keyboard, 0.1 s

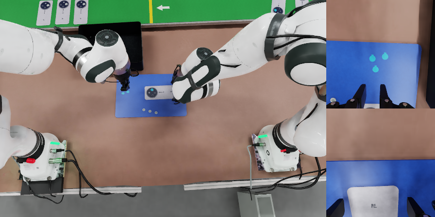R 52 1017 417, -27 96 -3, 4 -1 -100, 90. L -167 939 422, 2 100 0, -6 0 100, 23. Camera 1029, 0 95 31, 100 0 0

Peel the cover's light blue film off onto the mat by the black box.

R> x1 L> d10 f2 w1 x1
